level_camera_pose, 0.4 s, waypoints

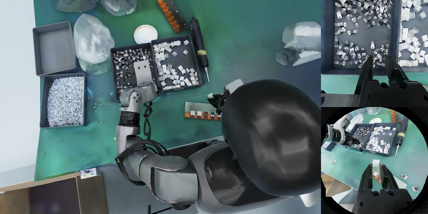R 167 624 200, -55 61 58, 82 26 51, 14. L -47 718 284, -3 87 49, 98 -8 19, 23. Camera 756, 0 96 27, 100 0 0
R542656300445561558582526551014 L488680321497587549598492519023

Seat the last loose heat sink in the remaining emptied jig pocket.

R543666296474585546596518521000 L485681321489587548597500523022
